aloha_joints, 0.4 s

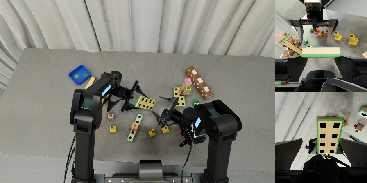R joints 14 126 26 85 -35 -41, 361 -58 133, 63 74 -22, -72 46 -51, 83. L joints -11 137 94 -53 62 -48, 376 17 140, -23 -85 -48, -72 47 -50, 63. Camera 55 30 936, 43 1 -90, -1 -100 -2
[-0.199, 2.397, 1.636, -0.924, 1.086, -0.831, 0.75, 0.238, 2.205, 0.448, 1.480, -0.606, -0.724, 0.99]

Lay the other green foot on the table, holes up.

[-0.209, 2.448, 1.710, -0.961, 1.130, -0.837, 0.27, 0.255, 2.224, 0.468, 1.457, -0.606, -0.730, 0.99]
